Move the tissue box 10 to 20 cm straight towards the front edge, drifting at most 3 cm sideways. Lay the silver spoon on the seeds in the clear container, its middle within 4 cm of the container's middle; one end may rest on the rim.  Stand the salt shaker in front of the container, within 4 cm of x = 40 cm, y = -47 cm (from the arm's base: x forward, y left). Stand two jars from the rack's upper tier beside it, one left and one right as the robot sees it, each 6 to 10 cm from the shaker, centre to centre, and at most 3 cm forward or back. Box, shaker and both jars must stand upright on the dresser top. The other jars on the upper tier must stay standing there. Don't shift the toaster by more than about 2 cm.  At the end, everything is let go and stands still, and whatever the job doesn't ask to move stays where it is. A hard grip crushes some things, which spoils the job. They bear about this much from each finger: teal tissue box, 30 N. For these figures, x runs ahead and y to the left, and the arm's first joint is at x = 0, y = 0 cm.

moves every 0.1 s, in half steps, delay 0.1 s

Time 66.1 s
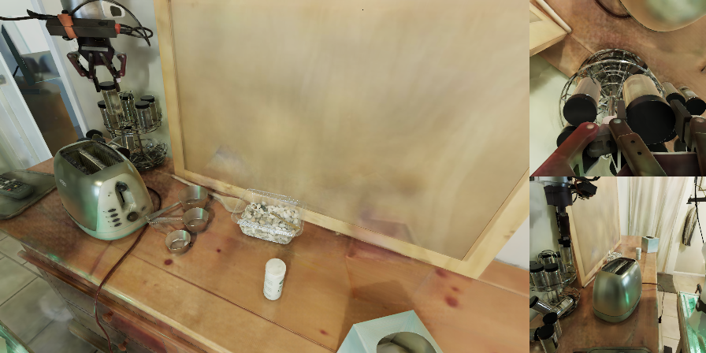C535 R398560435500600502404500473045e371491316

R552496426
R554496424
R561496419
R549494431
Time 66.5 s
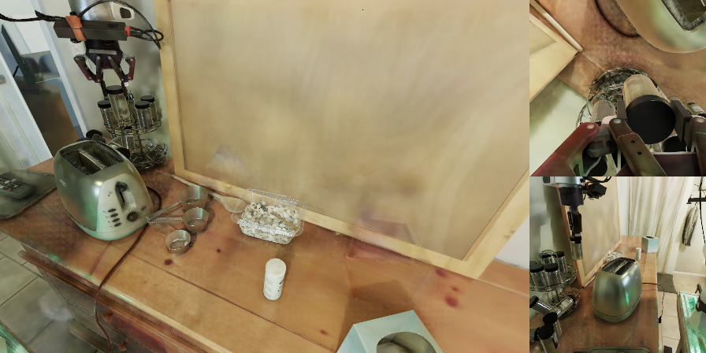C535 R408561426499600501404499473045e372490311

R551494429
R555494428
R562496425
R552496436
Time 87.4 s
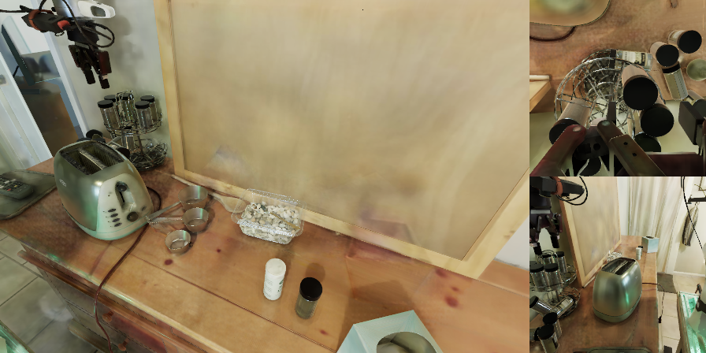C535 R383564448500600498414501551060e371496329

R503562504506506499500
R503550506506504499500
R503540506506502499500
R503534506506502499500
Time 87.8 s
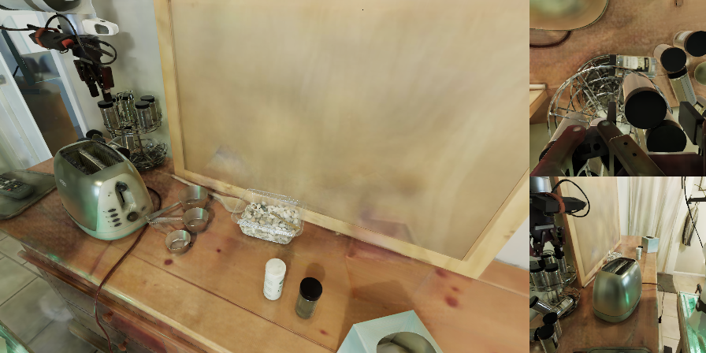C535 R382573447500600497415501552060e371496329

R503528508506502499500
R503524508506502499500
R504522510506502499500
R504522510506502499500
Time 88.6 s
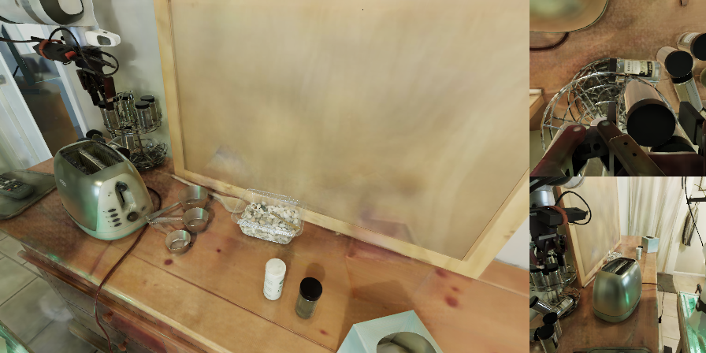C535 R382578447500600497415501553060e371496329

R504506512506502499500
R504506512506502501500
R504506512506502501500
R503504508
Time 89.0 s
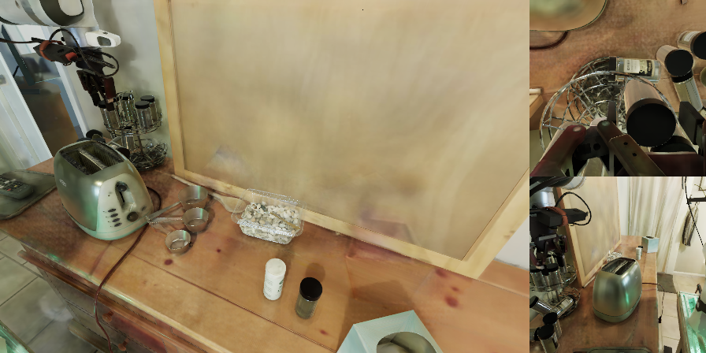C535 R383578447500600499415501553060e371496329

R501502504
hold
hold
hold
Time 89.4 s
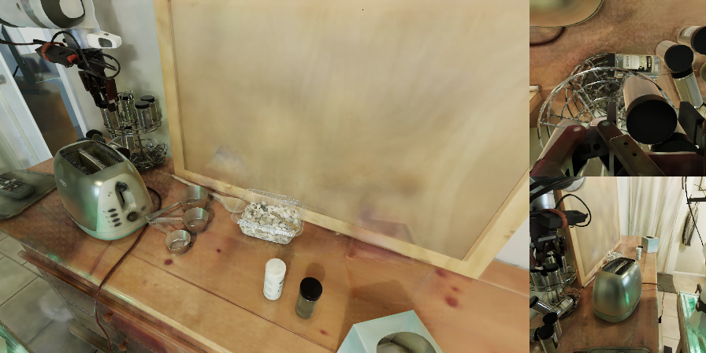C535 R383579448500600500415500553060e371496329

hold
R498498498500500500460
R498498498500500500460
R498498498500500500460
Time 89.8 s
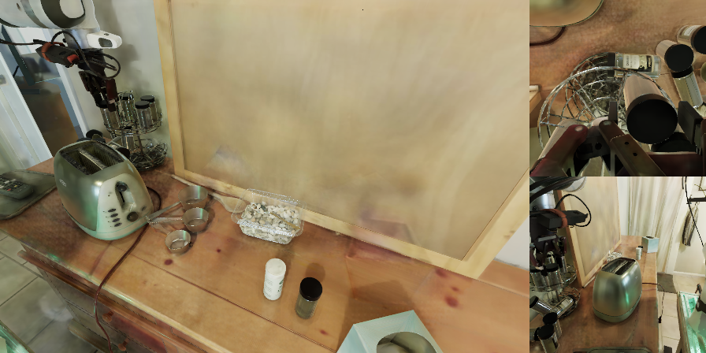C535 R383579448500600500415500553049e371496329

R498500498500500500460
R498500498500500500460
R498500500500500500460
R498500500500500500460
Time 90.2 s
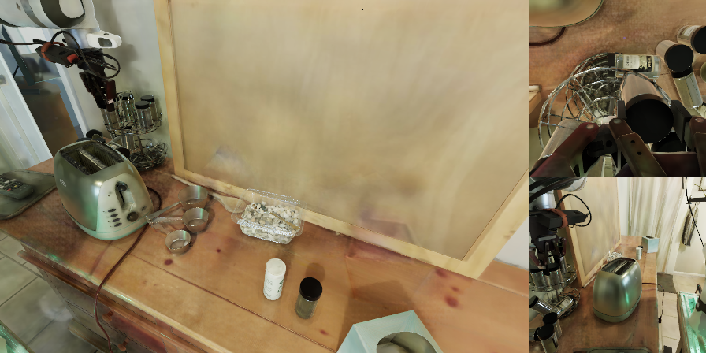C535 R383579448500600500415500553045e371496329

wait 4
R500456500
R502410500
R498392486
R495390470
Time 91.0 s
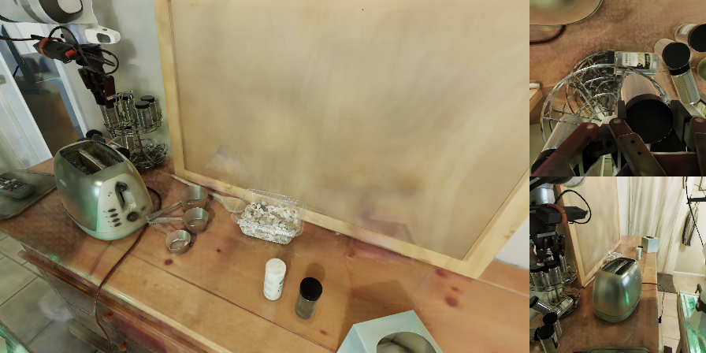C535 R383569448501600502415500553045e370495326

R503414455496502501490
R511438445496504503490
R534466437494506503490
R555486428494506503490
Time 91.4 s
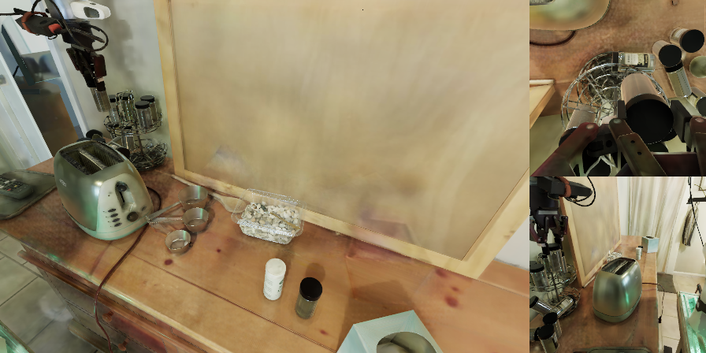C535 R384560443501600502416500555045e370493321

R554496434494504503490
R559502431
R561500429496500503490
R566500424
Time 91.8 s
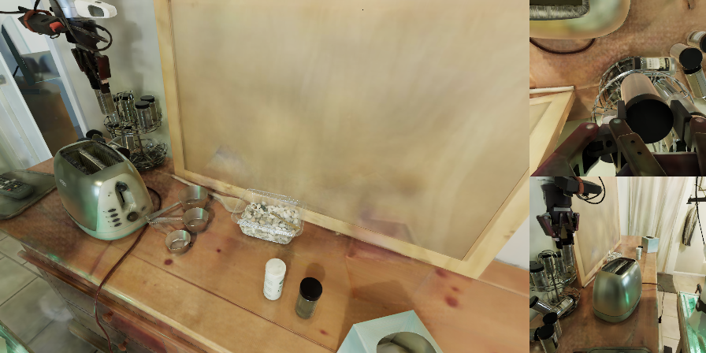C535 R394560433501600500419501559045e370491314

R554500438
R554498438500498502490
R556500438
R564500434502498502490
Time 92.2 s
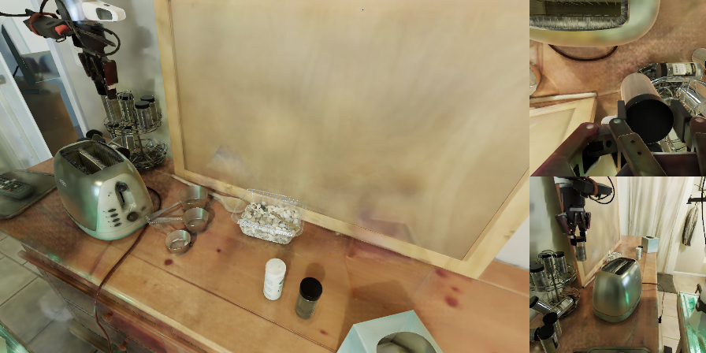C535 R401561424501600499420501560045e370490308

R556500446
R560500445502498502490
R562500445
R569500440502498502490
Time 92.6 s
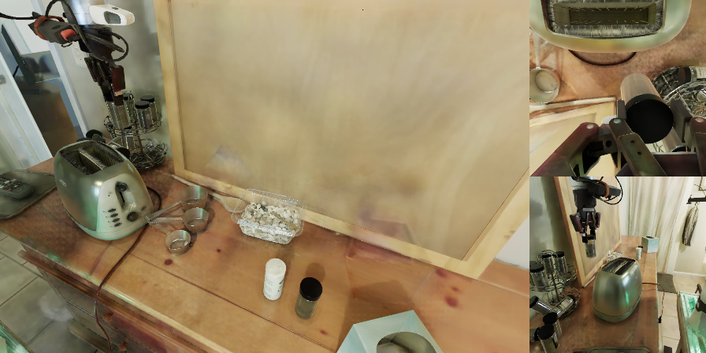C535 R410561416500600499421501562045e370489303

R559498452
R560500449504498499490
R562500447
R569502440502498498490
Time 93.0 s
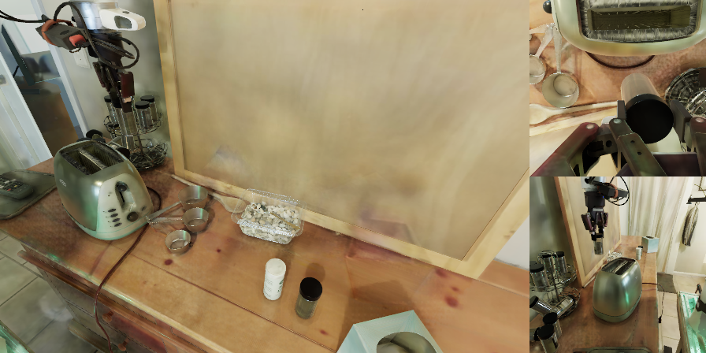C535 R420562406499600499423500563045e369489298

R560500449
R566502446502498498490
R570504446
R579506438501498496490
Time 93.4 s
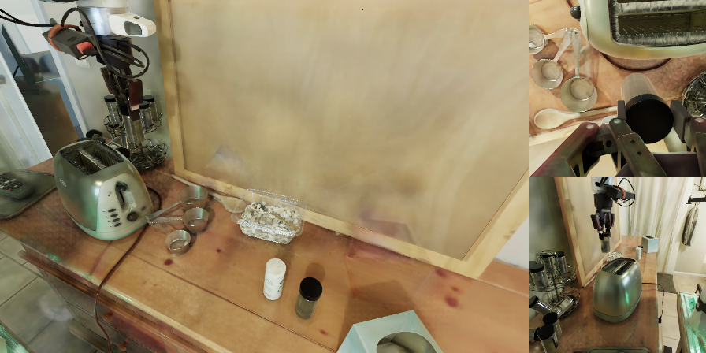C535 R427563400498600500424498565045e369488294

R568504448
R570506448
R572508445499496494490
R579510440499498494490
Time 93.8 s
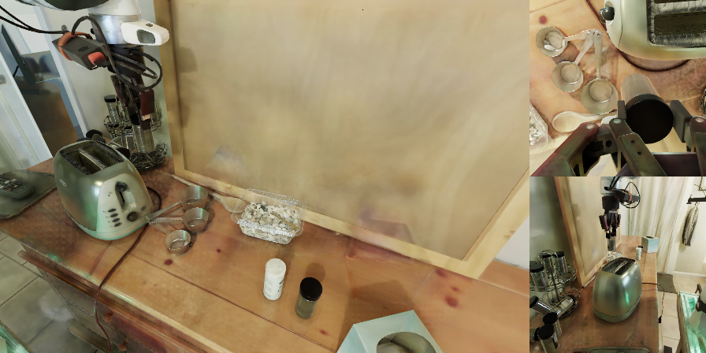C535 R436565391498600500425498566045e369489292

R569506450
R570508448
R572510445499496496490
R579514440499498496490
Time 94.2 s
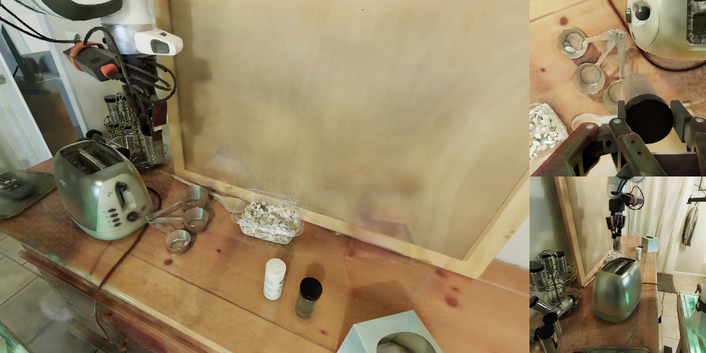C535 R445568384498600500426498568045e370489290

R569510450
R571512450499498494490
R575514449499496494490
R581518442499496494490
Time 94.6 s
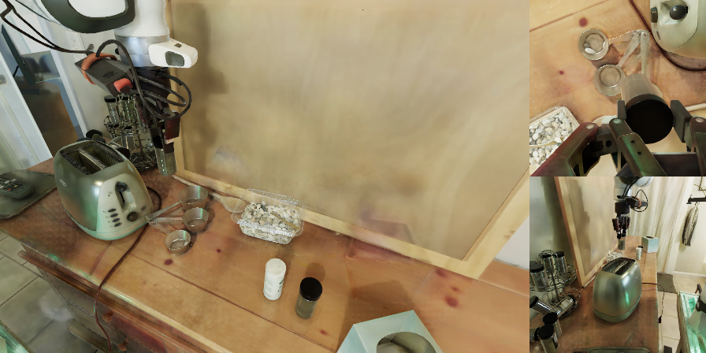C535 R453571376498600501428498569045e370489290

R571516452497496494490
R575520451497498496490
R579524450497498496490
R586528447495498495490
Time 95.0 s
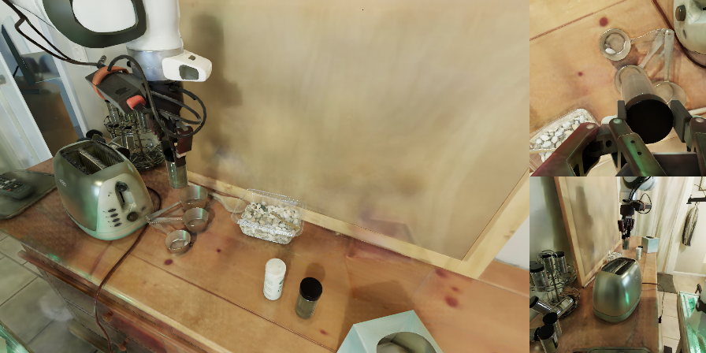C535 R461574368498600502429497571045e372489289

R576522455495496495490
R577524453495496495490
R581524450495496497490
R590526444495498497490
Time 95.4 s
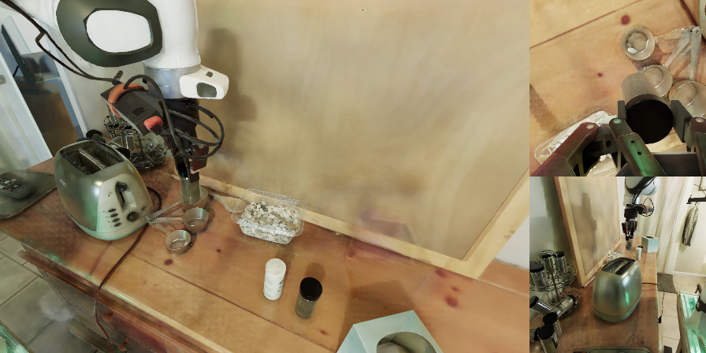C535 R470578361498600502430497572045e374489291

R579520452495498497490
R581520454
R586520455497498496490
R593522452
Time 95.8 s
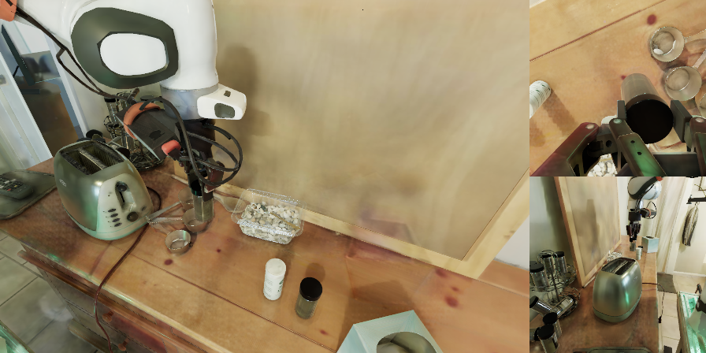C535 R478583352499600501432498573045e377489293

R582516460
R582522460498498498490
R582526460
R579526464498498498490
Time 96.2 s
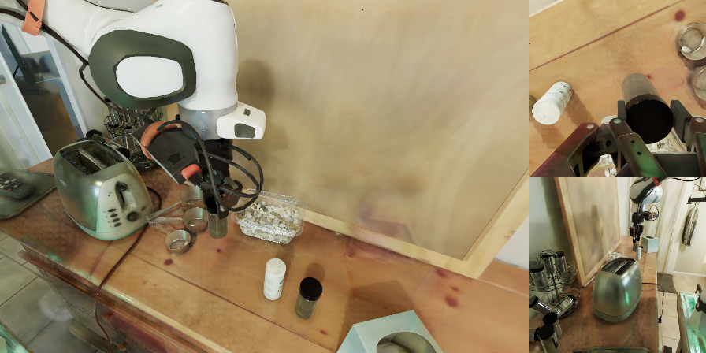C535 R486588345499600501433499574045e381490297

R576542467
R572556470498498498490
R559544480
R549556488
